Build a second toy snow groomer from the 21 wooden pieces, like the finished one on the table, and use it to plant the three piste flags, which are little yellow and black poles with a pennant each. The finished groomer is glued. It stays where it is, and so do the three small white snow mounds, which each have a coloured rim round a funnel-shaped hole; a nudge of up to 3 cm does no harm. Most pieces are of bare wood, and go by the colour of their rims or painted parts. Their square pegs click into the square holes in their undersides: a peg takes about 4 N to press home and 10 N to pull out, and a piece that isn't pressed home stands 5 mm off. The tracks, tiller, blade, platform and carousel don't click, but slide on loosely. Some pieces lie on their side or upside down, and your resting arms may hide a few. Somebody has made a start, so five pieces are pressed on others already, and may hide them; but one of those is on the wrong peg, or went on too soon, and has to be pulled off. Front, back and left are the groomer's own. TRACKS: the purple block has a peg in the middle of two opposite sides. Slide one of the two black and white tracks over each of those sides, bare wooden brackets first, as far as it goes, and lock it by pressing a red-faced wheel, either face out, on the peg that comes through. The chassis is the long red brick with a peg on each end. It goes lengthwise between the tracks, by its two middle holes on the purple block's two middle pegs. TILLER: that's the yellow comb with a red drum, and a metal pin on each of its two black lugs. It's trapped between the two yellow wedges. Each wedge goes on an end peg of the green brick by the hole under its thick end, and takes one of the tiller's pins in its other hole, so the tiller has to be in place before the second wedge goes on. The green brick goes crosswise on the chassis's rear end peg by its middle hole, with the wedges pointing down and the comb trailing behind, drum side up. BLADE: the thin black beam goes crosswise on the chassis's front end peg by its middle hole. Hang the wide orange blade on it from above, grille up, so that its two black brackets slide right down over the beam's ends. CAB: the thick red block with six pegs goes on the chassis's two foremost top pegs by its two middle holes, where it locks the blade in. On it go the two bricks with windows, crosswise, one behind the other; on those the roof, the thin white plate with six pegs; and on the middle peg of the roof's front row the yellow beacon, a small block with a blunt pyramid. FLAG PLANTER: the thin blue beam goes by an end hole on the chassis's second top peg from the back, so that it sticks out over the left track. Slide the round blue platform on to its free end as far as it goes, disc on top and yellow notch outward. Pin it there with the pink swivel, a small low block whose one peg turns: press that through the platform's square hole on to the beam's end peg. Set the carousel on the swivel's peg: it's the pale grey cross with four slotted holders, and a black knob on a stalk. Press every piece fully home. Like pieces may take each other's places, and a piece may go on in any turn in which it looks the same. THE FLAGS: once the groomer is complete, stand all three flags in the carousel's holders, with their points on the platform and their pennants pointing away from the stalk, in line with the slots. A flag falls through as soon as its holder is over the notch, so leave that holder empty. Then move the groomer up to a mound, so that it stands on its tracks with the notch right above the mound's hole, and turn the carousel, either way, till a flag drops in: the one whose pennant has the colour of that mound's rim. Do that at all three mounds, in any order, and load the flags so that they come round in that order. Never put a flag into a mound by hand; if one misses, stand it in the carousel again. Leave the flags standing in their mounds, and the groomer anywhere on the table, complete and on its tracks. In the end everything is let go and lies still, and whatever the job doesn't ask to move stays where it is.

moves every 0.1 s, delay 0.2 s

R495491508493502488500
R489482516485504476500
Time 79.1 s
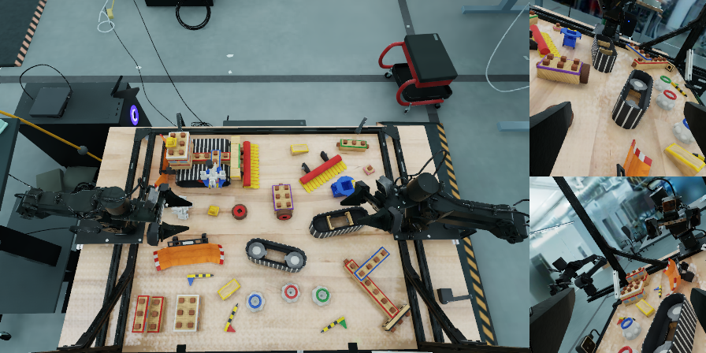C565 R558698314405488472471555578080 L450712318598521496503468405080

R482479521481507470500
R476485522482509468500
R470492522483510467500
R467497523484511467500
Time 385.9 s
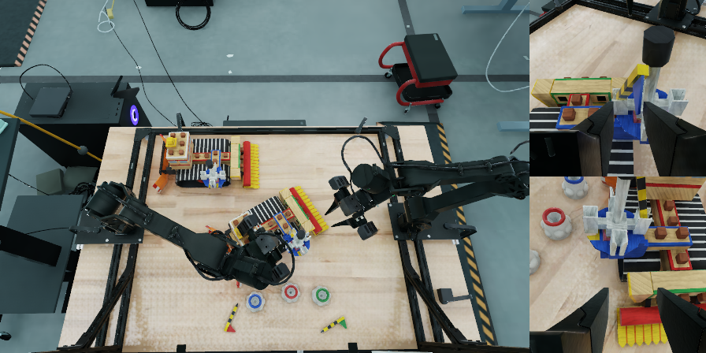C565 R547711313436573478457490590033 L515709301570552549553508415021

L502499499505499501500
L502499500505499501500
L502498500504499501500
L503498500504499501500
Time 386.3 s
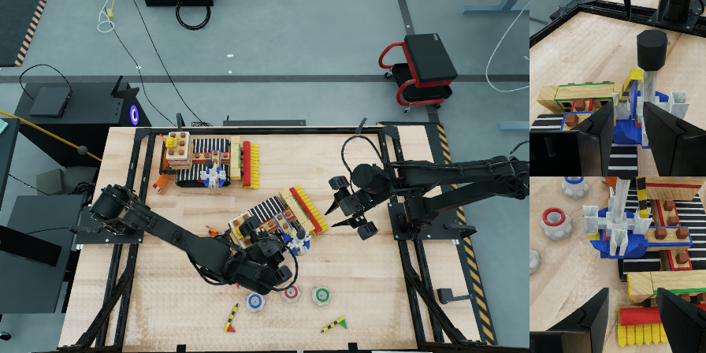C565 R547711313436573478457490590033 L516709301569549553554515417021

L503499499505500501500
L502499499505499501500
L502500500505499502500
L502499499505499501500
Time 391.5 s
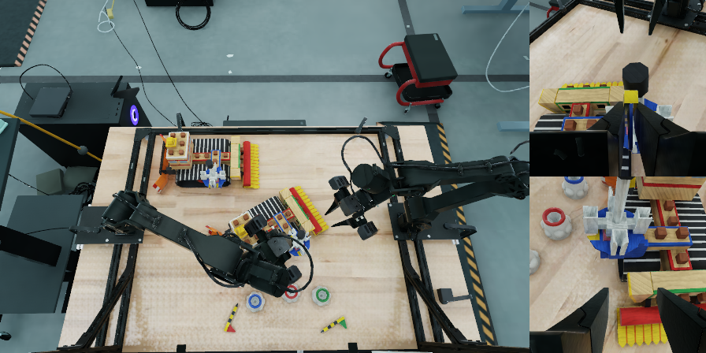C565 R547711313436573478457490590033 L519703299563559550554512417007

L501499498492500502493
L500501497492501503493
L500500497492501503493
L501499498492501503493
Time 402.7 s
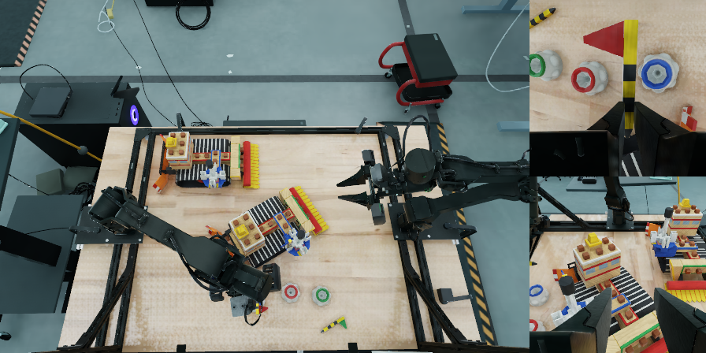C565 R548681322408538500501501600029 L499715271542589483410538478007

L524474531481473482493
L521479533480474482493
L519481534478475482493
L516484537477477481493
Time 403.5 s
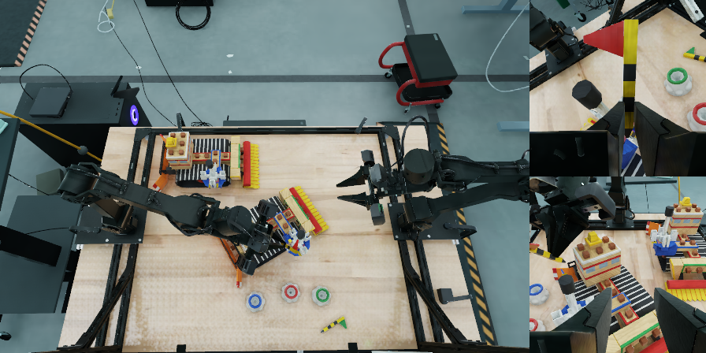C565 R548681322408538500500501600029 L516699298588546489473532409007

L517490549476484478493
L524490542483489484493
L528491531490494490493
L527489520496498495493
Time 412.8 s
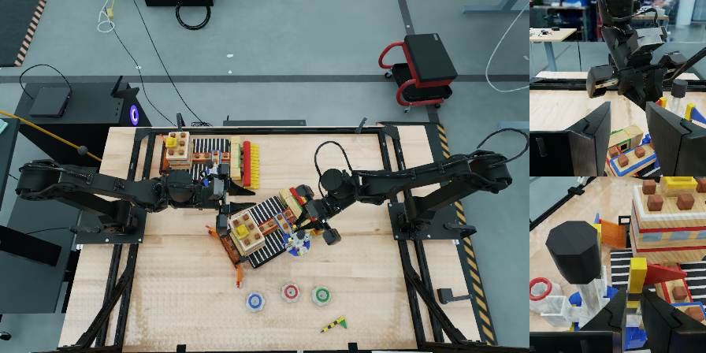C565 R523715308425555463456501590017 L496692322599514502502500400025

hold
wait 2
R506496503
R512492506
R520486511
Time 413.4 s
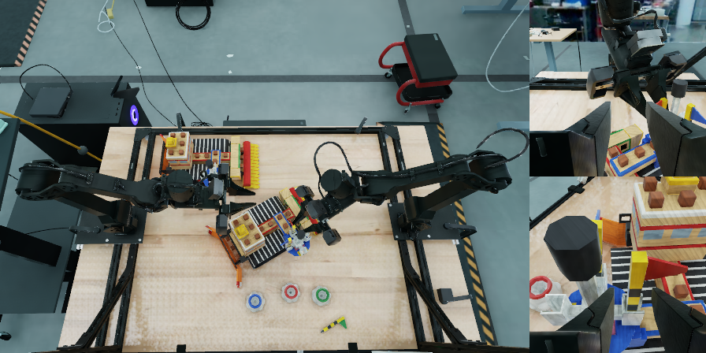C565 R523715308425555463456501590026 L496692322599514502502500400025

R525483513
R516488509
R505496502
R500500500
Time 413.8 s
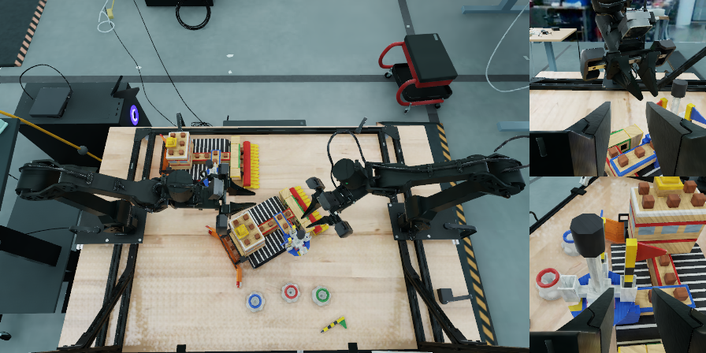C565 R531710312425555463456501590026 L496692322599514502502500400025

hold
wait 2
R503498488500499497500
R507496475500499495500
R509504460500499493500
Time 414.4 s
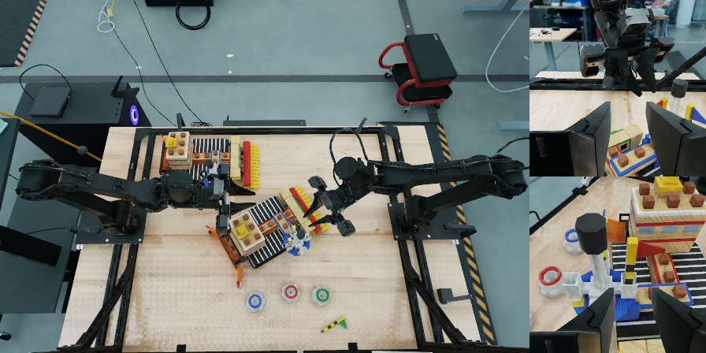C565 R532709310426556462455501589026 L496692322599514502502500400025

R510515452501500492500
R513522448502499493500
R516525449502499495500
R521527451502500496500
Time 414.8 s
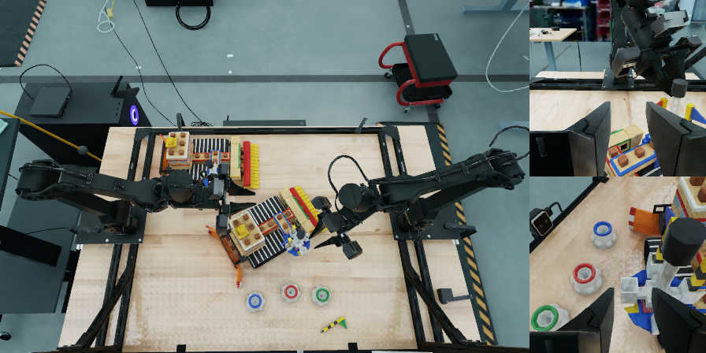C565 R535712295432563462454504589026 L496692322599514502502500400025

R524527452502500498500
R528529456
R531529458
R534529463501500502500
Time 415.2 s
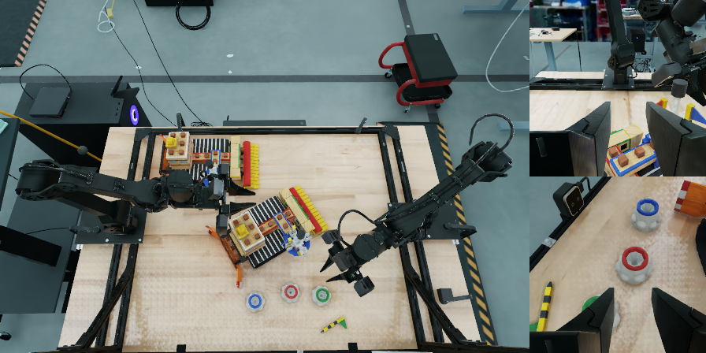C565 R545724273435567463454503588026 L496692322599514502502500400025

R535530466500500503500
R532527472500499504500
R527524478499499503500
R516520484499499502500
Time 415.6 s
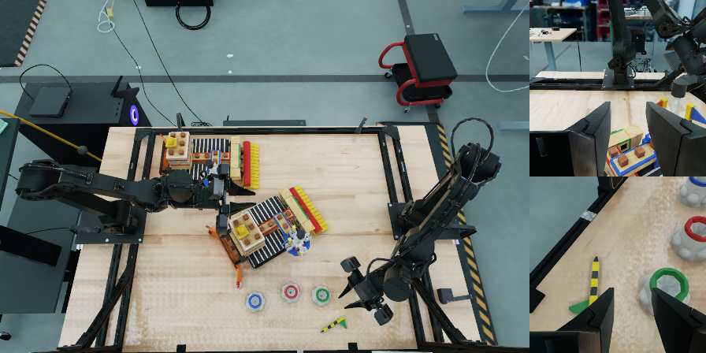C565 R558736258433565463452501588026 L496692322599514502502500400025

R508518487499500502500
R502510494
R501504498
hold
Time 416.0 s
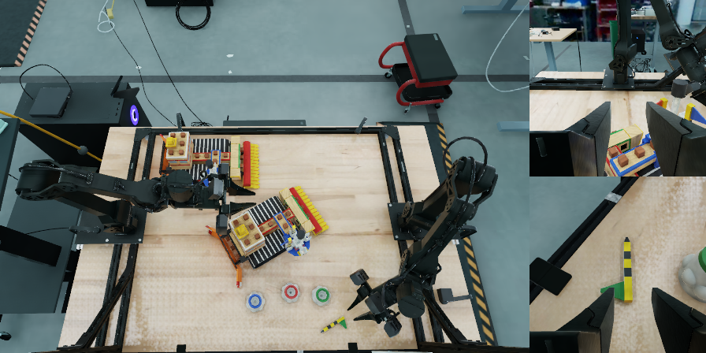C565 R563742253432562462452501588026 L496692322599514502502500400025

hold
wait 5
R492507496
R483514493
R479515491
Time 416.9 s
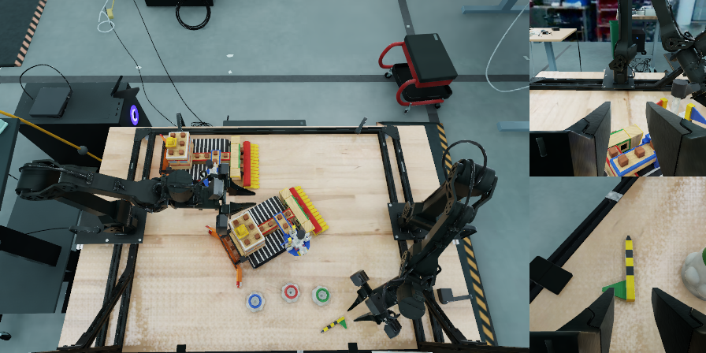C565 R562743253431562462452501588026 L496692322599514502502500400025

R481514490
R485513491
R487511492
R490508494
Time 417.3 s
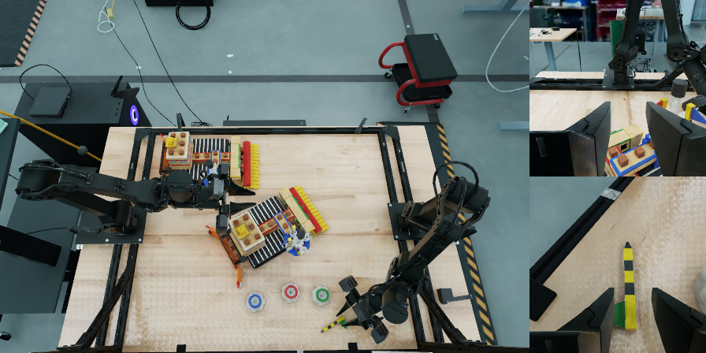C565 R554750249432562462453501588026 L496692322599514502502500400025

R492506496
R496503497
hold
R500500500500500500474
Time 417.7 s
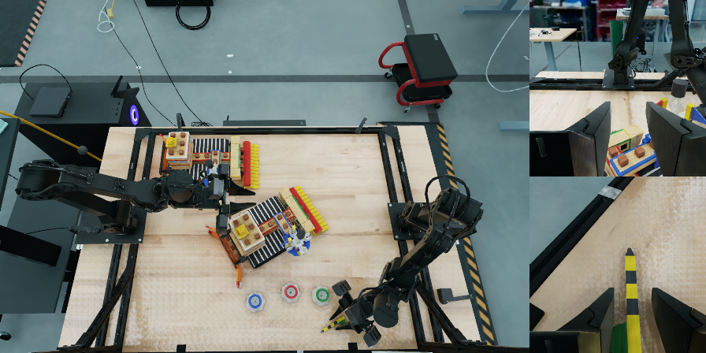C565 R551753248432563463453501588026 L496692322599514502502501400025

R500500500500500500474
R500499500500500501485
R500500500500500500494
R500500500500500500494
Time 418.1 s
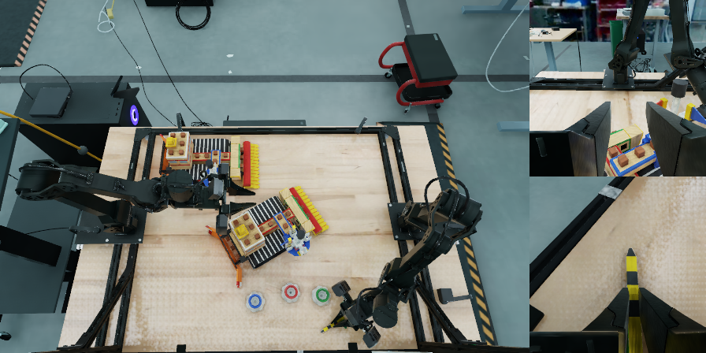C565 R551753248431562462453501588007 L496692322599514502502501400025

R500500500500500500494
hold
hold
hold
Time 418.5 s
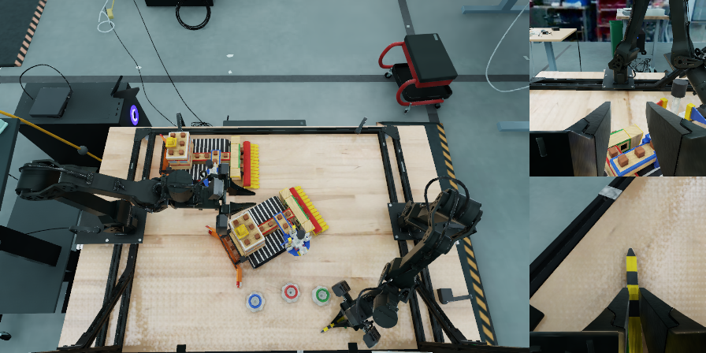C565 R551753248431562462452501588007 L496692322599514502502501400025

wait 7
R500493500
R500486500
R507481499504496497494
R514482499508491494494
R518475503514486493494
R520470508518483493494
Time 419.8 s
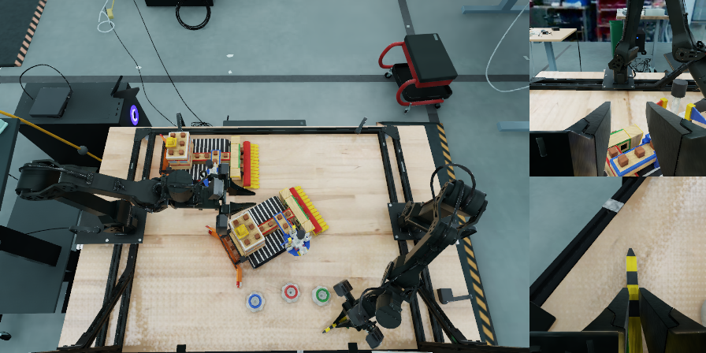C565 R553747247434565463450499587007 L496692322599514502502501400025

R513459519521485496494
R506452528521488499494
R499450536521490502493
R496453540522491503493
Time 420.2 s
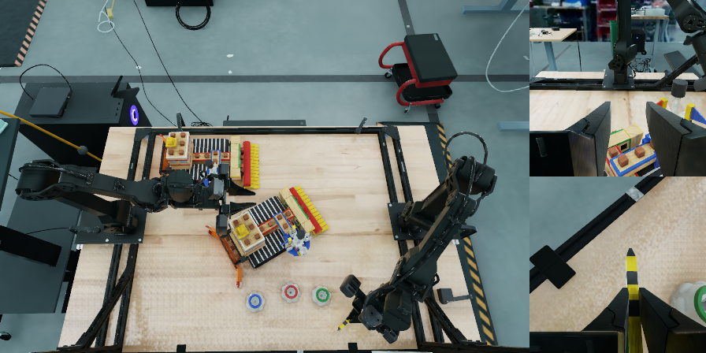C565 R559734252448579468432484572007 L496692322599514502502501400025

R493456544524491504493
R492458547527491504493
R489463550530489502493
R488466551532488500493
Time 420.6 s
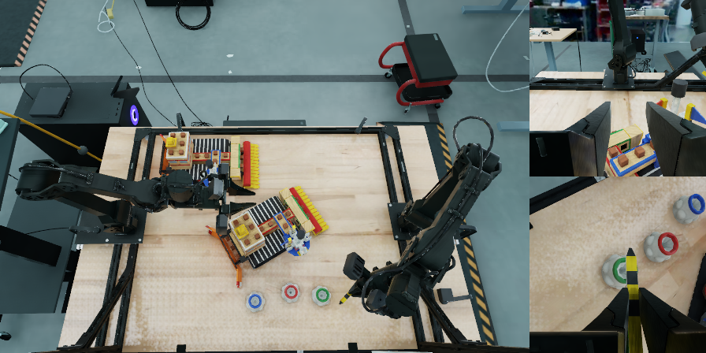C565 R557715268448584487425462554007 L496692322599514502502501400025

R486474548533486497493
R485480543533486494493
R482487537532485490493
R481491533532484488493
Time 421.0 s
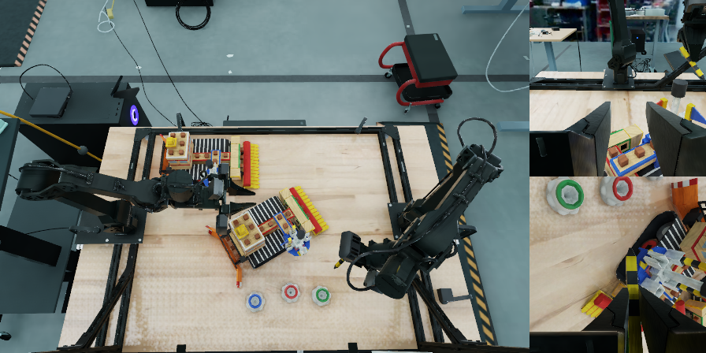C565 R552703288449585515417447519007 L496692322599514502502501400025

R478499529530484484493
R475504526528484482493
R473510520525484480493
R472514516523484479493
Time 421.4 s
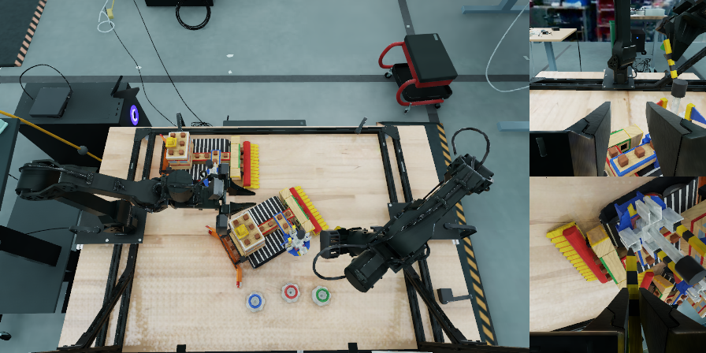C565 R543701302461581543408469476007 L496692322599514502502501400025

R478513504516487484493
R484511494510490489493
R492505492505495495493
R498502498502498498493
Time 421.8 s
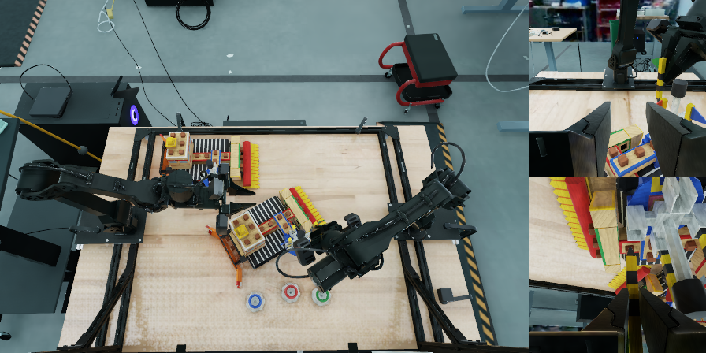C565 R535706305470578555411496455007 L496692322599514502502501400025

R500500500
hold
hold
hold
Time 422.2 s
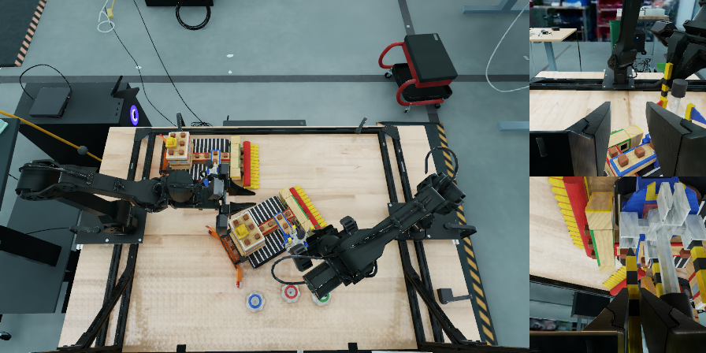C565 R533707304470577556412500453007 L496692322599514502502501400025

R500502499
R500504499
R500506500
R500506500
R500508500
R500510500
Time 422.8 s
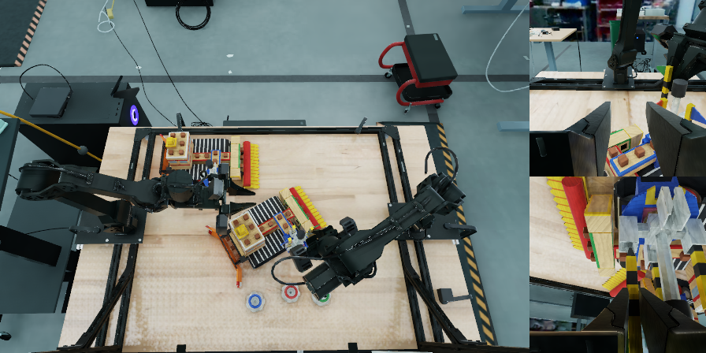C565 R533708304470577556412500453007 L496692322599514502502501400025

R500513500
R500514500
R500514500
R500514500
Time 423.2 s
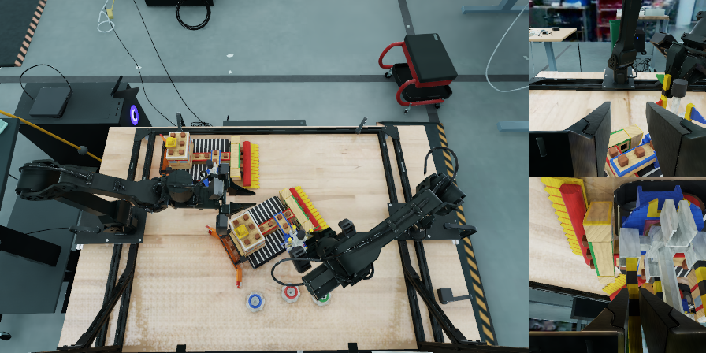C565 R534712304470577556412500453007 L496692322599514502502501400025

R500508500
R500503500
hold
hold
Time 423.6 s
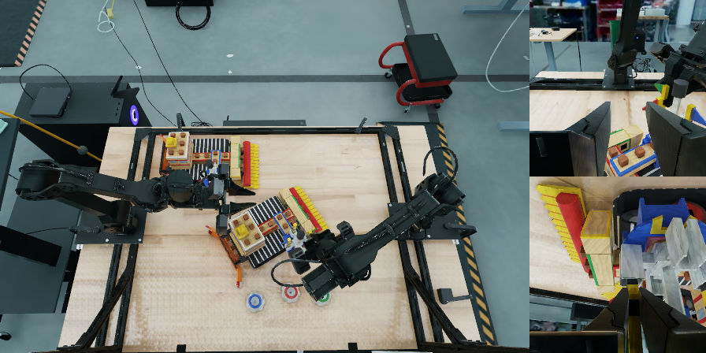C565 R533716304470577556412500453007 L496692322599514502502501400025

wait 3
R500500501501500500519
R500500501501500500519
R500500500500500500516
hold
hold
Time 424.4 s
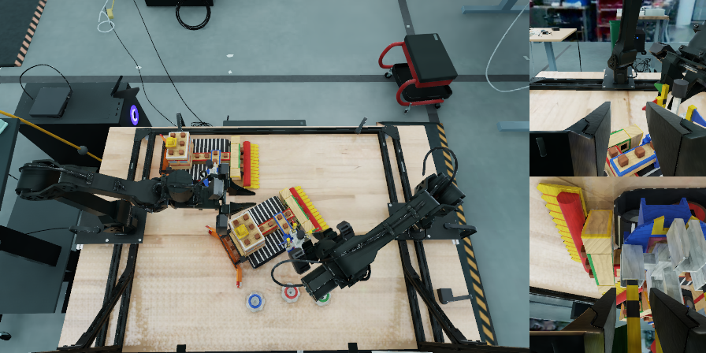C565 R534716304470577556412500453024 L496692322599514502502501400025

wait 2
R502494496
R505488491
R509480485
R511475482
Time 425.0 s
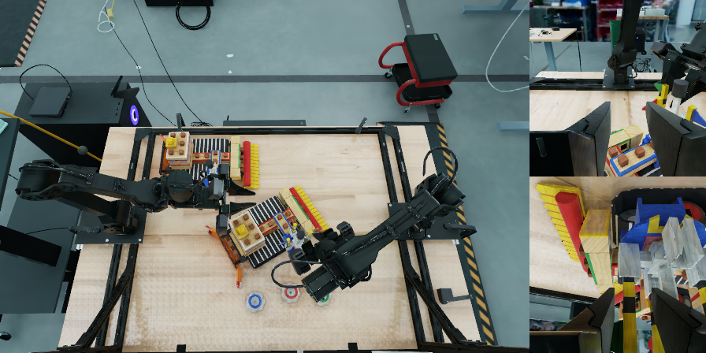C565 R534714302470577556412500452025 L496692322599514502502501400025

R507484488
R502495496
hold
hold
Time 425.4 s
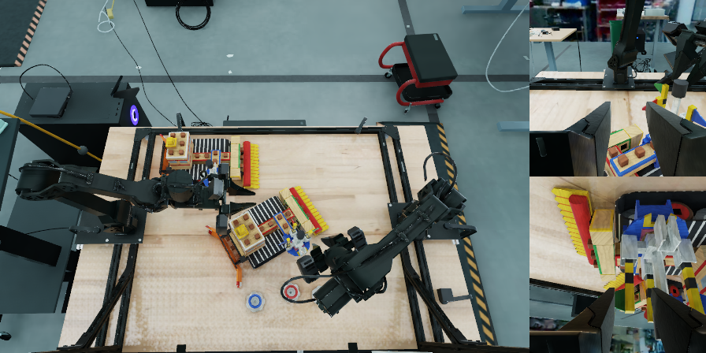C565 R537708298470577556412500453025 L496692322599514502502501400025

hold
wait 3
L500493501507503508540
L500486501513506516540
L499491503518510522540
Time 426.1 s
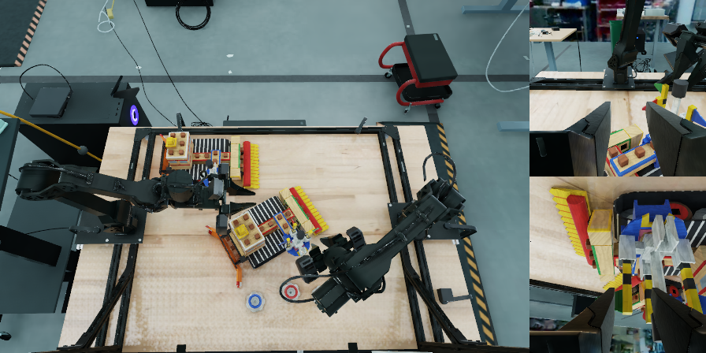C565 R537708298470577556412500453025 L496690322599516502502503400038

L499501503520513525522
L494510504519517527510
L490515502517519528500
L486521502513522527500
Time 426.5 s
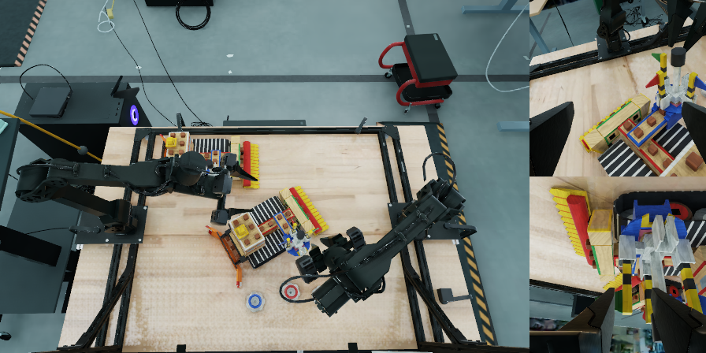C565 R537708298470577556412500453025 L495689323589545495483524405078

L483524501510524527500
L480530500505526525500
L478533498502528524500
L480537496497527520500
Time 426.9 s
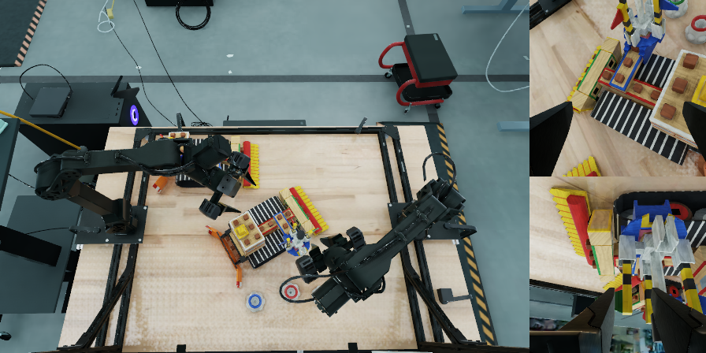C565 R537708298470577556412500453025 L488699324558579479440524424078

L483538495494524517500
L491533494494516511500
L496527493496510506500
L499514496498503502500
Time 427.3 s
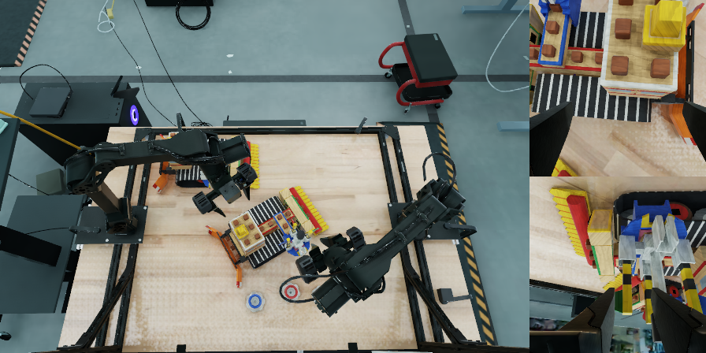C565 R537708298470577556412500453025 L482712323531587461417505445078

L500505498
hold
hold
hold
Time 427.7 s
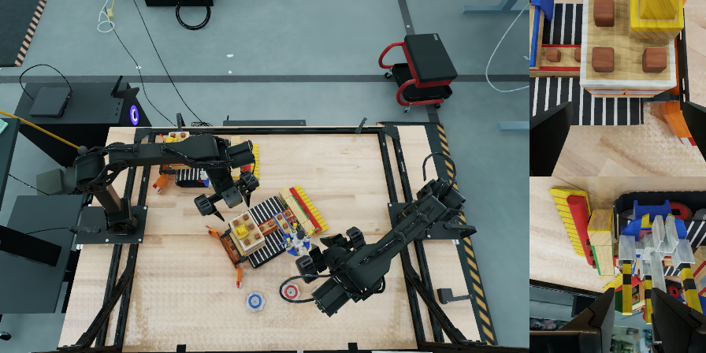C565 R537708298470577556412500453025 L481717321525587457414500449078

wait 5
L503510495
L507519490
L508524488
L507524489500501500500
L506520491
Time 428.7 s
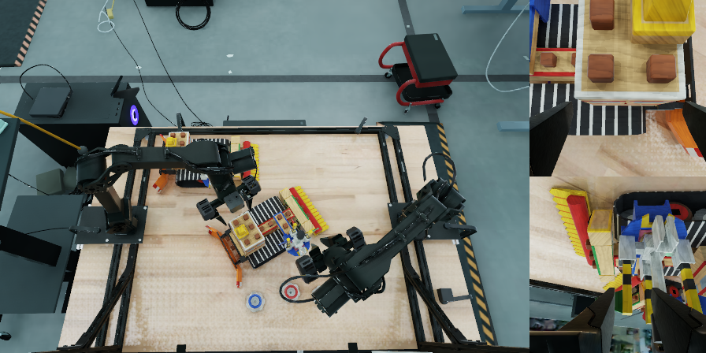C565 R537708298470577556412500453025 L483721319525587457414500449078

L505517492
L504512494
L503509496
L501505498
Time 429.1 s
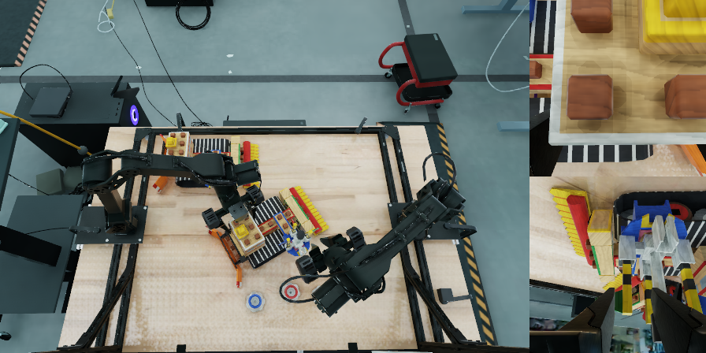C565 R537708298470577556412500453025 L485729315525587457413501450078

L500502500
L500501501500500500460
L500500500500500500460
L500500500500500500460
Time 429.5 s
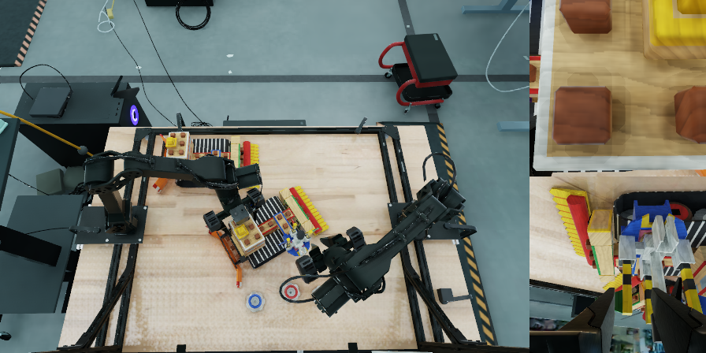C565 R537708298470577556412500453025 L486731314525587457413501450067

L500501500500500500460
L500500500500500500460
L500500500500500500460
hold
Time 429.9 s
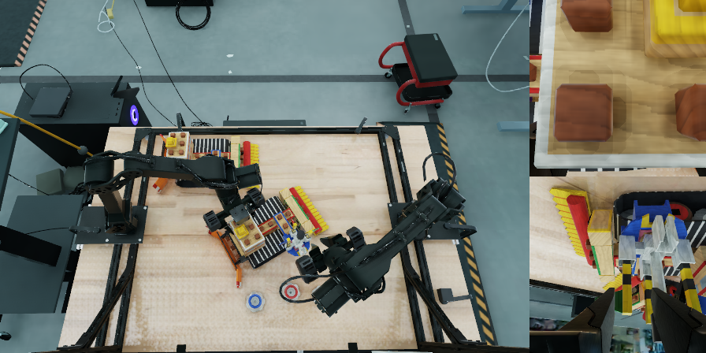C565 R537708298470577556412500453025 L486731314525587457413501450063

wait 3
R507492492494498502500 L497500498
R515484484488495504500 L495500495
R532489479479490504500 L492501492
R545499477474486503500 L490500491
R544504478476487502500 L486500487
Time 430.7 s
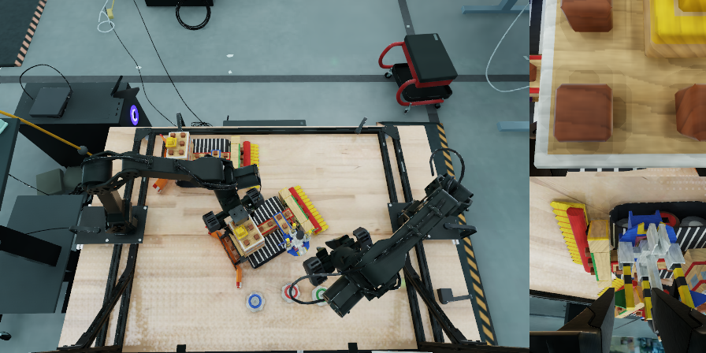C565 R543703293463583542415489448025 L485731314527587458414502449063

R538504480480489501500 L484500485
R529501485488493501500 L480500481
R523499488493496501500 L477501479
R502489488492510505511 L476501478
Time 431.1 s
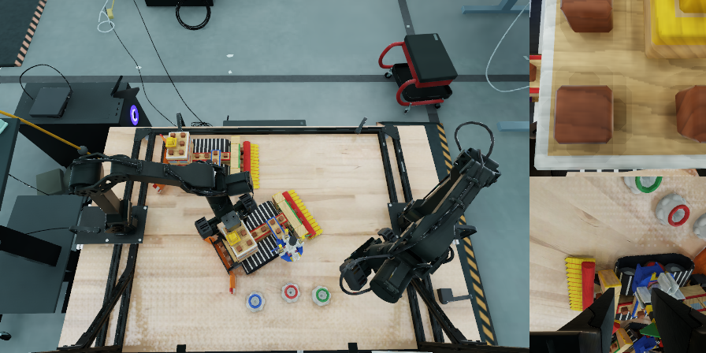C565 R557704285457590513424473441025 L479731309526587458414501449063

R484481487488521508511 L476500478
R470482486484530511507 L476500478
R466488485482532512500 L476501478
R465492485481532512500 L476501478499501501490
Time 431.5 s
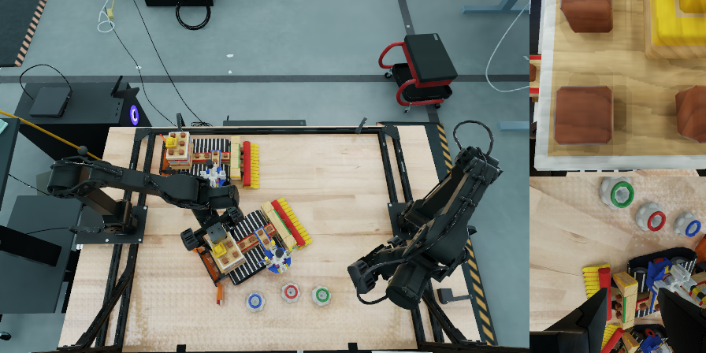C565 R557700280452587509419459459035 L470731301526587458414501449063

R465493485480533513500 L476501478
R466494487479532513500 L477501478
R466495488478531513500 L477500478
R466496489477530514500 L480500481
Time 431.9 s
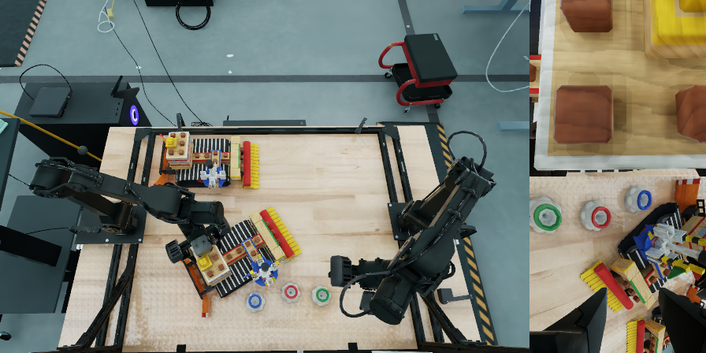C565 R541697273440579512422439516035 L460731292526587458414501449063

R466497489478530514500 L483500484
R467497490477529514500 L487500487
R467498491476529514500 L489500489
R468499492475528515500 L491500491
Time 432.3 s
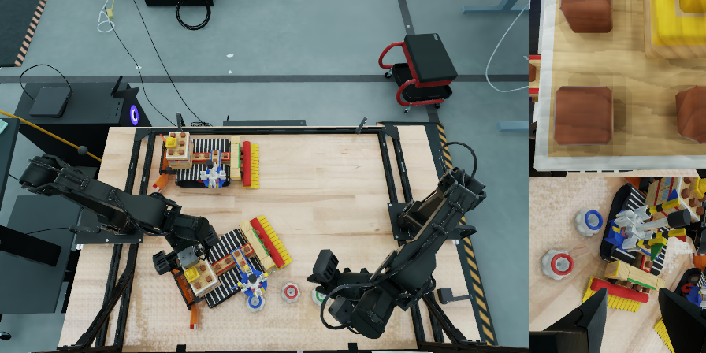C565 R528696269432572515447438557035 L454731286526587458414501449063

R468499493475528515500 L493500493
R468500495474527516500 L496500495
R467500496473526516500 L498500498
R466501498473525517500 L499499498
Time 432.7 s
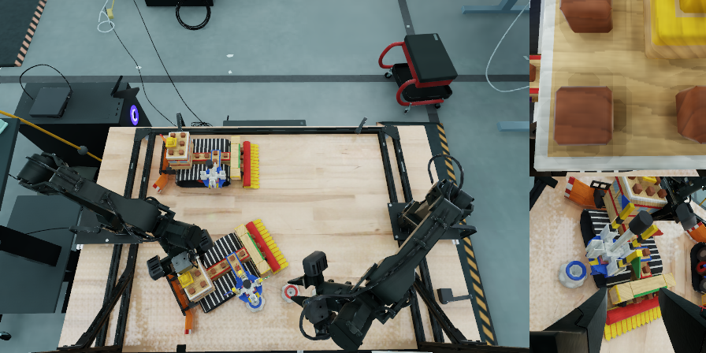C565 R515696266425563521488456589035 L451731283526587458414501449063

R466502499474524517500 L498500499
R470505501480519513500
R474506503485514510500
R485504502493506505500
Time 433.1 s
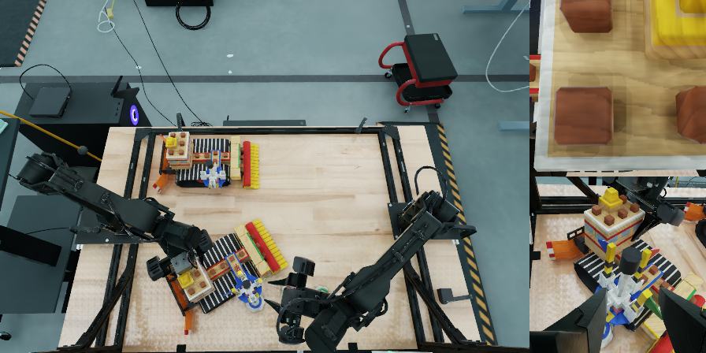C565 R502697266420553527527491596035 L450731283526587458414501449063

R495501501497502502500
hold
hold
hold
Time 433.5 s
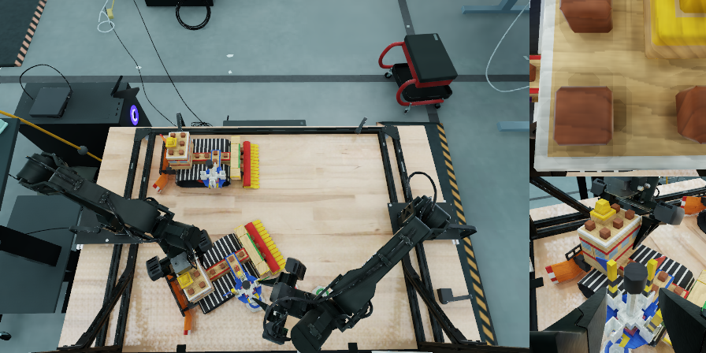C565 R496699267419551530535501594035 L450731283526587458414501450063

hold
R493504505 L501500500
R485508510501500500500 L500502500
R483511510 L500502500
R485511507 L500503500
R489507503 L500502500
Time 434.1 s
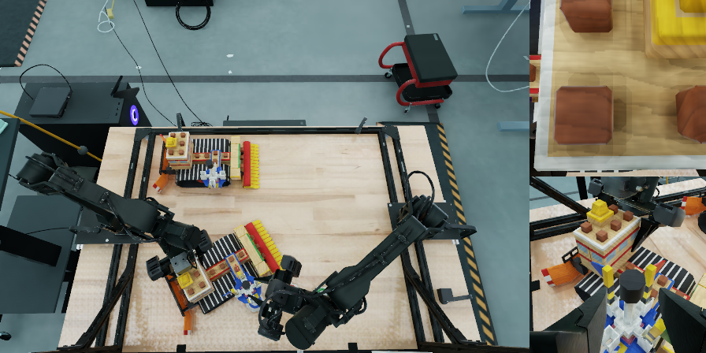C565 R492701270419551530535500594035 L450731283526587458414501450063

R492504502 L499502500
R496502501 L500502500
hold
R500500500500500500465
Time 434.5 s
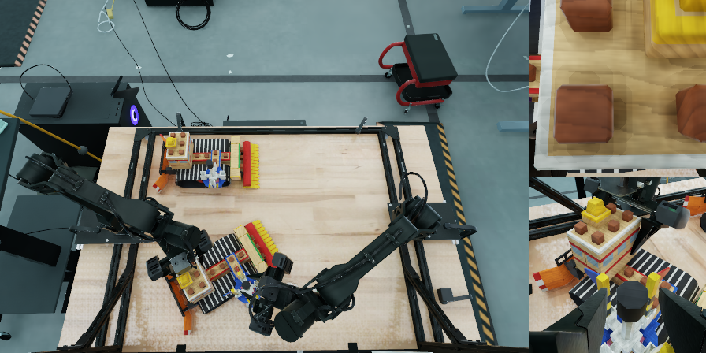C565 R489703271419551530535501594035 L450731283526587458414501450063

R500500500500500500465
R500500500500500500477
R500500500500500500481
R500500500500500500481
